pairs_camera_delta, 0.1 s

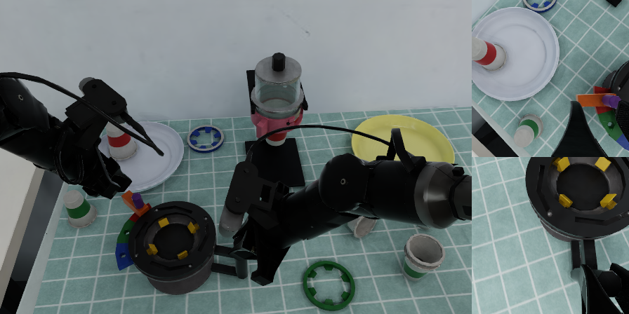R 6 126 565, -56 46 69, 22 -72 66, 18. L -179 26 588, 35 32 88, 70 53 -47, 37. Camera 586, -4 -68 -73

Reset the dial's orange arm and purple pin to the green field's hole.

R: position x=+0 y=+0 z=+0 grip=-13 | L: position x=+14 y=+20 z=-12 rotation rx=-0.2 ry=+2.9 rz=+4.3 grip=-1
